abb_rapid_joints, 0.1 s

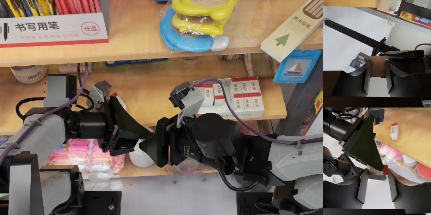R joints 72 58 11 28 16 32, 121 56 94, 54 78 -32, 66 -62 -42, 44. L joints 1 56 14 -23 61 -36, 131 74 79, 22 -87 -44, 25 -38 89, 31. Camera -249 6 853, 51 4 -86, 2 -100 -3
T_ROB_R: MoveAbsJ [72.2,58.4,11.0,27.7,15.9,32.2], vmax, fine, tool0;
T_ROB_R: g_MoveTo 44.0;
T_ROB_L: MoveAbsJ [1.2,56.4,13.9,-22.7,61.1,-36.5], vmax, fine, tool0;
T_ROB_L: g_MoveTo 31.3;

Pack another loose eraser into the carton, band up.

T_ROB_R: MoveAbsJ [72.6,58.1,11.6,26.9,16.2,32.4], vmax, fine, tool0;
T_ROB_R: g_MoveTo 34.6;
T_ROB_L: MoveAbsJ [1.2,56.4,14.0,-22.6,61.1,-36.4], vmax, fine, tool0;
T_ROB_L: g_MoveTo 53.6;
